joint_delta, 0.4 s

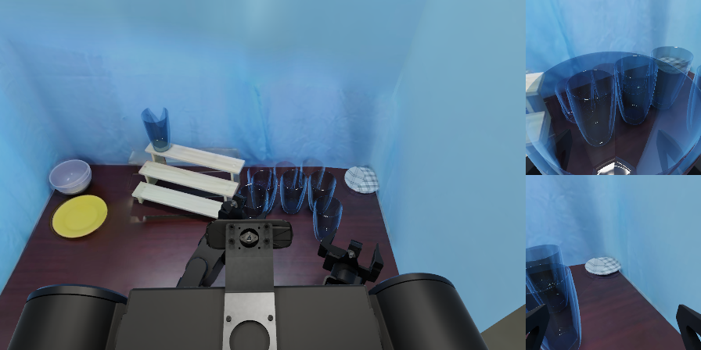R joints 12 20 36 -114 -3 -67 9, 329 -260 151, 89 -45 -5, -45 -89 0, 99. L joints 2 -1 -23 103 3 -9 -27, 429 -12 152, 83 -52 -23, -53 -85 -1, 67. Camera -114 -1 908, 66 -4 -75, -3 -100 2

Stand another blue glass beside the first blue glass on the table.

R500500500500500500500501 L524535447416476508540460
